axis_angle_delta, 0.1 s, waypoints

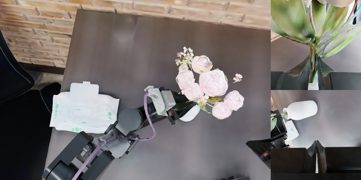R 118 -339 171, 72 18 -67, -54 -46 -71, 0. L 268 -227 164, 14 -96 25, -99 -13 9, 11. Camera 49 -11 1056, 30 -6 -95, -20 -98 0

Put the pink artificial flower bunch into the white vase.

right position: 0.0 -0.1 0.0; rotation: -0.82 -0.56 0.11 0.6
left position: 0.2 0.2 -2.2; rotation: 0.68 0.69 0.25 2.8; gripper: 0.0
